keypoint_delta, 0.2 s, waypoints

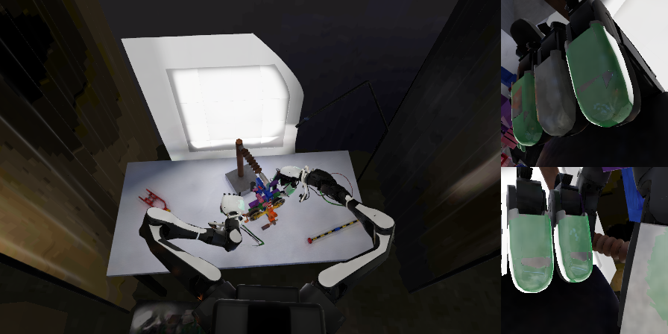R 117 1142 641, -85 22 -47, 48 -4 -88, 17, tips 45 98 72, 49 55 77, 24 79 11, 36 79 -5, 51 78 -21. L -70 1168 556, 24 92 32, -15 -30 94, 49, tips 19 -113 69, 21 -37 73, 16 -78 7, 32 -76 -5, 50 -74 -17. Camera 1306, 0 83 56, 100 0 0

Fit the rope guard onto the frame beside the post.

R498502499508497484492499514t500501500i500500500 L500500500499498506501502495t500500500i500500500
